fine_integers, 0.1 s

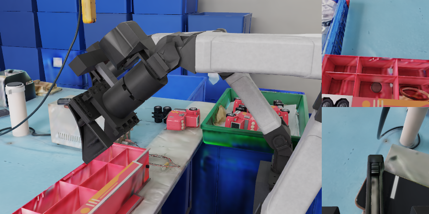R 592 -179 178, 75 26 -61, 32 -95 -1, 24. L 337 234 226, 75 1 -66, 2 -100 0, 74. Camera 20 752 507, 33 -89 -31, -94 -35 0
59172,-17902,17840,-26573,-4280,-13092,2423,33657,23352,22634,-28590,-281,-12836,7400

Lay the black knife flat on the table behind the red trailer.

59284,-17735,22276,-26189,-4422,-13403,816,33657,23351,22619,-28603,-279,-12812,7400
